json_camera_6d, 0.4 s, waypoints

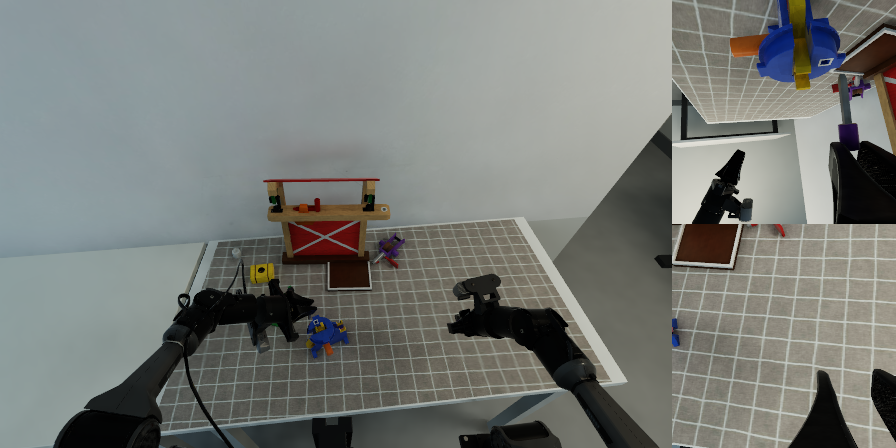R 294 213 778, -11 19 97, 97 -18 15, 26. L -63 191 787, 75 10 65, -39 -73 56, 11. Camera 889, 0 -67 -75
{"right": {"position": [0.294, 0.213, 0.778], "rotation": [-0.202, -0.965, 0.167, 0.973, -0.178, 0.147], "gripper": 0.026}, "left": {"position": [-0.063, 0.191, 0.787], "rotation": [-0.537, 0.673, 0.508, -0.387, -0.732, 0.561], "gripper": 0.011}}

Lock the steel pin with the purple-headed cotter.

{"right": {"position": [0.295, 0.210, 0.779], "rotation": [-0.198, -0.967, 0.161, 0.974, -0.176, 0.142], "gripper": 0.025}, "left": {"position": [-0.055, 0.196, 0.794], "rotation": [-0.475, 0.731, 0.490, -0.415, -0.677, 0.608], "gripper": 0.000}}
